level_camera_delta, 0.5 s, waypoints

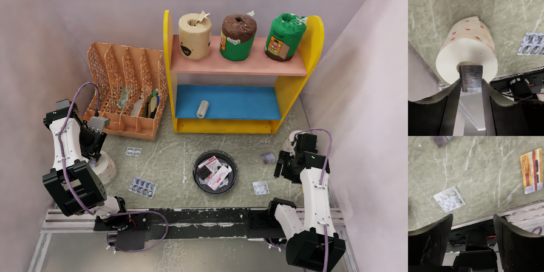R 363 830 322, 11 94 32, 95 -1 -32, 64. L -395 793 380, 5 99 14, 96 -1 -29, 31. Camera 944, 4 85 52, 100 -4 0

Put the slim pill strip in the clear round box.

R616563499518464499501 L637480489501516501489
